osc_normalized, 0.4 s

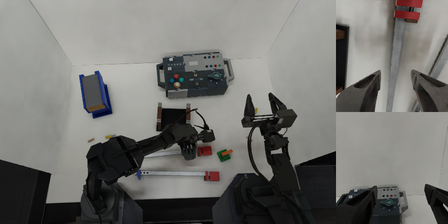R 291 -283 381, 100 5 0, 5 -100 -4, 67. L 204 -42 89, -1 1 -100, -99 -12 1, 41. Camera -20 32 1017, 39 -1 -92, -4 -100 -1

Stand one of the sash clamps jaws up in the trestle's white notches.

[0.000, 0.000, 0.000, 0.000, 0.000, 0.000, -1.00, -0.001, -0.018, -0.016, 0.018, 0.007, -0.021, -0.20]
